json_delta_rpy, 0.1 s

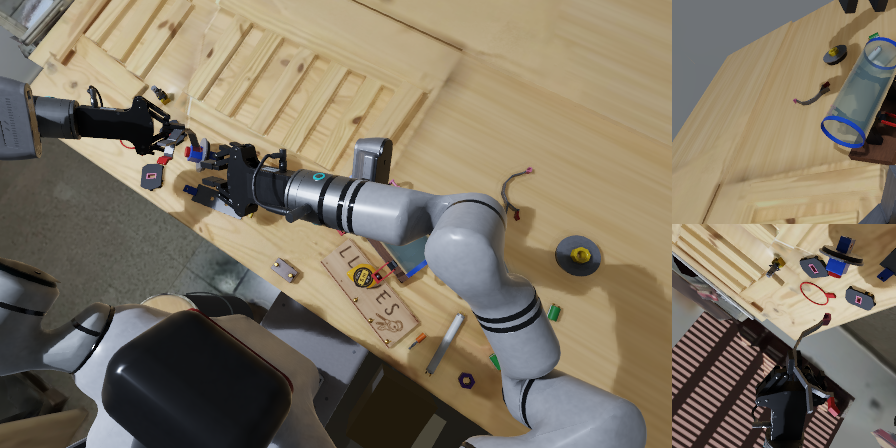R 249 157 357, -23 93 -29, -75 -35 -56, 17. L 284 310 270, 55 -66 -50, -79 -23 -56, 3. Camera 228 -95 763, 11 19 -97, 54 -84 -10

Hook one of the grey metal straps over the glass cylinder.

{"right": {"position": {"x": 0.6, "y": 6.4, "z": 1.1}, "rotation": {"roll": 0.8, "pitch": 0.6, "yaw": 0.1}, "grip": 0.26}, "left": {"position": {"x": 0.9, "y": -8.1, "z": 3.6}, "rotation": {"roll": -1.3, "pitch": -0.1, "yaw": -0.3}, "grip": 0.00}}
